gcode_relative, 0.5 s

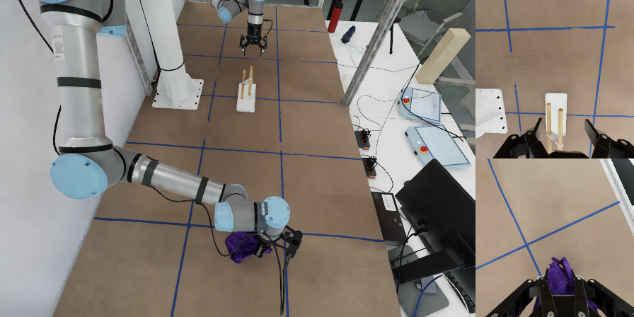R 501 -885 108, 0 0 -100, -42 -91 0, 48. L 423 134 193, 0 -17 -98, 100 -1 0, 87. Camera 415 -1135 1004, -3 57 -82, 100 7 1

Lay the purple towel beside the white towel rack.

T1 G91 G1 X9.5 Y10.8 Z-0.7 A-0.5 B0.4 C-1.5 S10.0
T2 G91 G1 X0.0 Y0.0 Z0.0 A0.0 B0.0 C0.0 S87.6
